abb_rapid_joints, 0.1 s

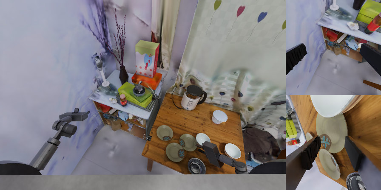R joints 77 -86 -51 -63 66 44 -11, 398 -434 75, 58 41 -71, -58 -41 -71, 41. L joints 82 82 -93 -80 12 43 -19, 641 514 237, 75 -3 -66, -1 -100 3, 96. Torso joints 340. Base. Camera 62 0 1104, 66 1 -75, 0 -100 -1
T_ROB_R: MoveAbsJ [76.6,-85.8,-51.5,-63.5,66.2,43.8,-10.9], vmax, fine, tool0;
T_ROB_R: g_MoveTo 40.8;
T_ROB_L: MoveAbsJ [82.3,82.0,-92.9,-80.3,12.1,42.5,-18.5], vmax, fine, tool0;
T_ROB_L: g_MoveTo 96.0;
Set_torso [340.0];
Set_base [0.0,0.0,0.0];

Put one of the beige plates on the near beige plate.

T_ROB_R: MoveAbsJ [77.4,-85.8,-51.3,-60.9,67.5,43.1,-13.4], vmax, fine, tool0;
T_ROB_R: g_MoveTo 40.7;
